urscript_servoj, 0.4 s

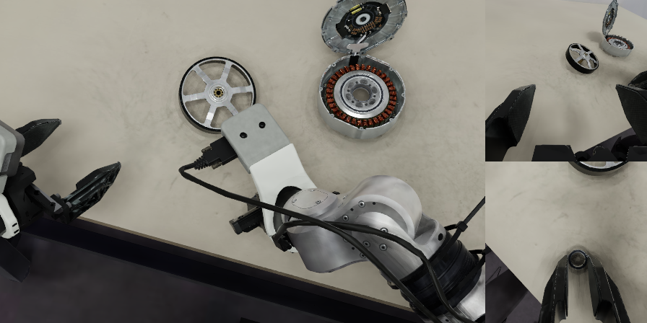R joints -47 -12 39 5 80 70 -48, 301 36 15, 43 32 -84, 61 -79 1, 20. L joints 0 39 19 -6 -31 32 -48, 309 218 88, 77 -56 -30, -54 -83 16, 82. Camera 54 32 681, 40 4 -92, 11 -99 0
servoj([-0.8268, -0.2073, 0.6815, 0.0922, 1.4035, 1.2207, -0.8438]) # right
rq_move(194) # right
servoj([0.0025, 0.6840, 0.3331, -0.0981, -0.5439, 0.5606, -0.8292]) # left
rq_move(0) # left

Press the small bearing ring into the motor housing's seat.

servoj([-0.8440, -0.2043, 0.6662, 0.0798, 1.4130, 1.2200, -0.8455]) # right
rq_move(235) # right
